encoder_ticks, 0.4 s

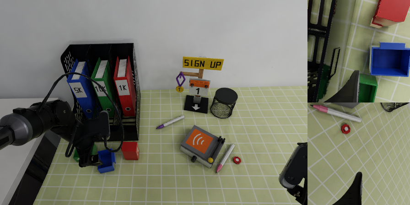R joints 9 38 -24 -13 40 -44, 198 -301 165, 66 -5 -75, 63 -50 59, 83. L joints -8 91 -51 -14 50 78, 280 226 87, 9 -17 -98, -97 -24 -5, 83. Camera 23 24 591, 67 4 -74, 0 -100 -5
2146,2477,1774,1903,2507,1553,83,1959,3081,1462,1891,2616,2933,83

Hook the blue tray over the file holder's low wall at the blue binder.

2146,2477,1774,1903,2507,1553,82,1963,3103,1472,1895,2626,2948,82
